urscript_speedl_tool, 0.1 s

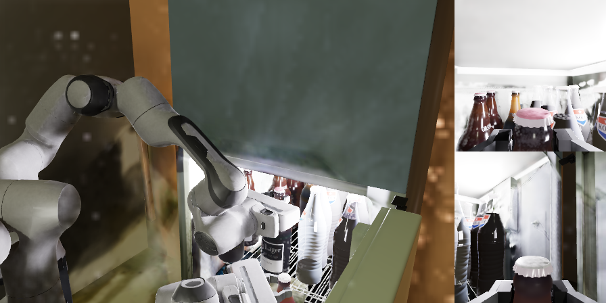R 130 552 703, 98 -4 18, 18 -1 -98, 30. L 146 437 940, 70 -9 71, 71 0 -70, 34. Camera 684, 0 31 95, 100 0 0

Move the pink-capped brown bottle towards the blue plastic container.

speedl(in_tool([-0.002, 0.007, -0.003, 0.00, 0.00, -0.03]), a=5) # right
rq_move(255) # right
speedl(in_tool([0.006, 0.004, 0.002, 0.00, -0.04, -0.02]), a=5) # left
rq_move(9) # left
